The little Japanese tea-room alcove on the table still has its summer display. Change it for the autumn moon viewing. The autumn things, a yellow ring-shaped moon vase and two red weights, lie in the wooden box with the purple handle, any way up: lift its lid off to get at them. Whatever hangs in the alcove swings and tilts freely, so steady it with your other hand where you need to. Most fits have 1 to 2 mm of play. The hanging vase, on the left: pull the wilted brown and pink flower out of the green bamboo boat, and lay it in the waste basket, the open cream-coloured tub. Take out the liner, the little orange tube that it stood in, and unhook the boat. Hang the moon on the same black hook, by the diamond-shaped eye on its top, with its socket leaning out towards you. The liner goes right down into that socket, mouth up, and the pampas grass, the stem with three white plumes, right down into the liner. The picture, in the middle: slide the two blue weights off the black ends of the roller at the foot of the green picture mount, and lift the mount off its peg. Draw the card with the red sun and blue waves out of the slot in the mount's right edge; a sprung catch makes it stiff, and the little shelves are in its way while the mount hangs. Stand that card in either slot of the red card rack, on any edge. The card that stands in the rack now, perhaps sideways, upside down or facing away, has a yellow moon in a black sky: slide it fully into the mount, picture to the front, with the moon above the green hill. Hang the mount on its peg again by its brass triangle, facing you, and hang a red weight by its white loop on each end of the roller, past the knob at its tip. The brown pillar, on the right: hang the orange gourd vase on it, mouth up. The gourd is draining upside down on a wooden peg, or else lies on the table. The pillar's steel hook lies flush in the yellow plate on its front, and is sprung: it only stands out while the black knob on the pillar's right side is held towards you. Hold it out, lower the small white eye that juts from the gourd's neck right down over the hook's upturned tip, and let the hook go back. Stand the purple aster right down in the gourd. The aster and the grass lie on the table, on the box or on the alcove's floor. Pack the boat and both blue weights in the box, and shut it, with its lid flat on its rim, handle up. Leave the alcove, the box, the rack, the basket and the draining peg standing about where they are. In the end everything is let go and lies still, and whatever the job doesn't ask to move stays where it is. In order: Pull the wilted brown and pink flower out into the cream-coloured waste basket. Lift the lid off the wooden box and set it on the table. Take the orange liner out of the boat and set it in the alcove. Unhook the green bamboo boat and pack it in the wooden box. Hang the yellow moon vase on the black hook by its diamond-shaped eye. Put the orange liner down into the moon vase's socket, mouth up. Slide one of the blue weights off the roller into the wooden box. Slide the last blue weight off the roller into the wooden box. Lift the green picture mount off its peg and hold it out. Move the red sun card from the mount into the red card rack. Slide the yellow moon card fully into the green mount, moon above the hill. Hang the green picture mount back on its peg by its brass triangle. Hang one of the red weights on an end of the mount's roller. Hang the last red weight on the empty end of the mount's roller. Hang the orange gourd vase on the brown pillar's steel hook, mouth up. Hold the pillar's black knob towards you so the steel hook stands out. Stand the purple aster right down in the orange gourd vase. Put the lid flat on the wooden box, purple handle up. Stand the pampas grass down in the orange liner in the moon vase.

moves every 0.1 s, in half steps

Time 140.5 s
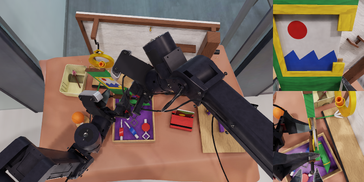C569 R497643309453585523541498591016 L485665316542513590580448471072

R463502514505494510500 L495502484499508490490
R471504513506496508500 L502504492498506496490
R476506509506496506500 L504506494
R480506505504496506500 L504508494
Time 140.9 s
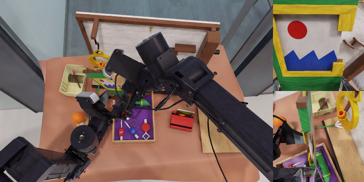C569 R492644311449582524539497592016 L484664315544512589578445469072

R484508505502496504500 L502510494
R484506505502498504500 L502512494
R484506505504498504500 L502508496
R484502505504496504500 L502506498
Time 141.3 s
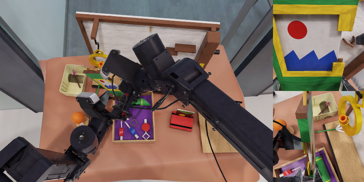C569 R489646312446581524538497592016 L484664315545512589578445468072

R490504503 L500506500
R494502502 L500506500
R496496502
R496496500
R496496500
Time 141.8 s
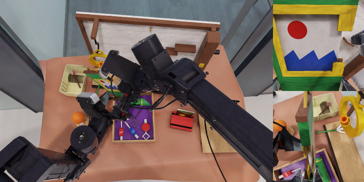C569 R488647313446581524538497593016 L484665315545512589578445468072

R496496500
R498496500
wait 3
R494504504
R490510505
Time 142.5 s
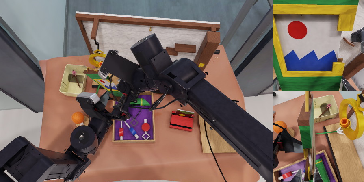C569 R487647313445580524537497593016 L484665315545513589578445468072

R486516505
R492514504
R492512506
R492514508
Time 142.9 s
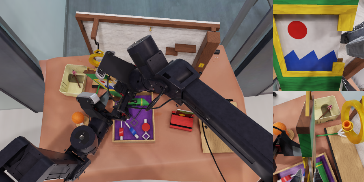C569 R485649313445580524536497593016 L484665315545513588578445469072

R494512506
R496510504
R496510506
R496510506
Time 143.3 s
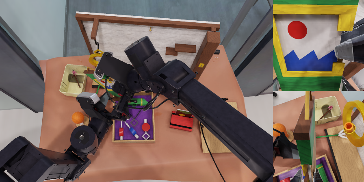C569 R484651314445580524536497593016 L484665315545513588578445469072

R498508504
R500504504502504498495
R502502504502504498495
R504504504500504498494
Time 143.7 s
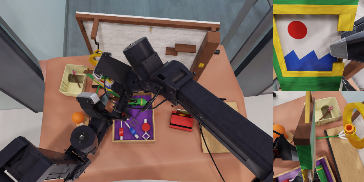C569 R483651314445580524536496593012 L484665315545513588578445469072

R504504502500504498495
R504504502500502498495
R504504500500502498495
R504502502
